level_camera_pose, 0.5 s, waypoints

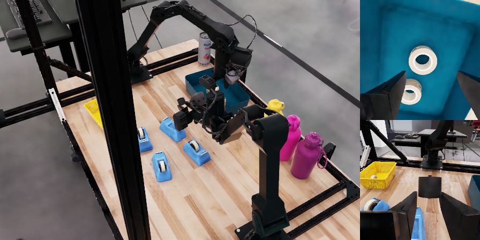R 10 830 916, -61 24 76, 78 -1 63, 25. L 156 893 1081, 1 100 0, -78 1 -62, 64. Camera 981, 0 70 71, 100 0 0
R502707479439524576578499563025 L539723520501600500422501438064

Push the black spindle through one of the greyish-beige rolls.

R503708479439525575578498563014 L540730521501600500422501438066
